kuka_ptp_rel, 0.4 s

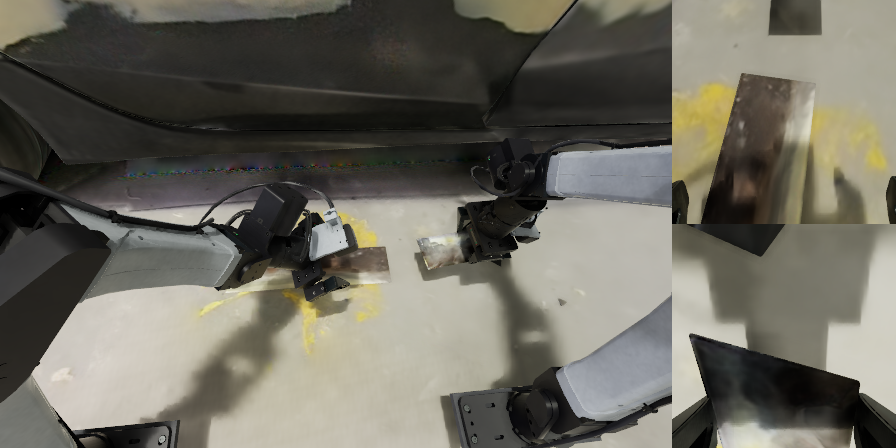R joints -4 107 55 -37 -3 82, 302 -323 95, 3 5 -100, -100 -8 -3, 67. L joints -42 117 53 13 27 28, 278 -45 113, 12 -72 -68, -99 -17 1, 98. Camera 57 2 670, 47 -8 -88, -8 -100 5

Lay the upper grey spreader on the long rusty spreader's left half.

R: PTP_REL {A1 10.72, A2 -0.46, A3 1.36, A4 -1.43, A5 0.40, A6 8.58}
R: GRIP(62.0)
L: GRIP(98.2)
